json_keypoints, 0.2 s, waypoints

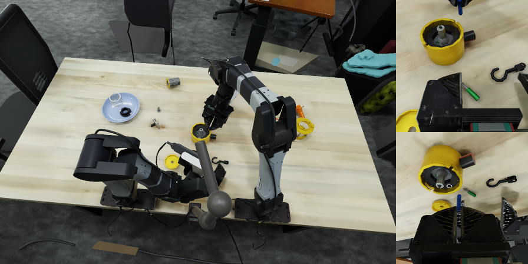R 281 -35 122, -26 21 -94, -49 -87 -6, 6. L 170 -34 53, 84 -36 -41, -42 -91 -6, 93. Camera -170 -8 846, 50 3 -87, 9 -100 2
{"right": {"points": [312.8, -60.3, 235.4, 287.5, -23.6, 123.2, 274.8, -46.0, 121.7]}, "left": {"points": [69.0, 9.2, 102.3, 146.3, -85.1, 50.3, 193.1, 17.2, 56.5]}}

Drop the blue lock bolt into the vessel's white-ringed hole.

{"right": {"points": [317.0, -32.9, 229.5, 278.5, 10.4, 123.9, 269.0, -7.2, 122.1]}, "left": {"points": [70.1, 11.3, 107.1, 157.6, -79.5, 66.1, 195.0, 27.1, 65.5]}}
